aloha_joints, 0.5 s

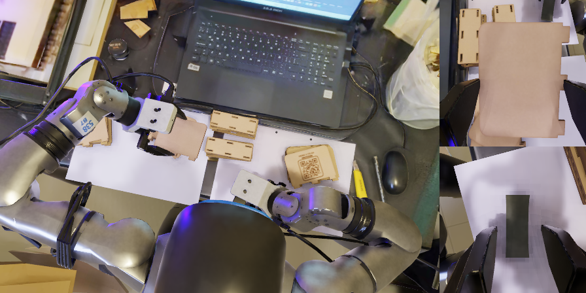R joints -49 -53 47 -51 92 73 -29, 135 -39 34, 10 45 -89, 97 -23 -1, 37. L joints -78 98 -80 -14 -54 2 -62, 212 132 108, -9 -70 -71, -100 9 3, 71. Camera 103 27 761, 16 3 -99, 21 -98 1
[-1.364, 1.704, -1.390, -0.251, -0.935, 0.027, -1.087, 0.87, -0.856, -0.927, 0.828, -0.893, 1.607, 1.268, -0.503, 0.46]

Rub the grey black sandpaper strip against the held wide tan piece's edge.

[-1.364, 1.704, -1.390, -0.251, -0.935, 0.027, -1.087, 0.69, -0.805, -0.923, 0.841, -0.899, 1.515, 1.261, -0.470, 0.45]
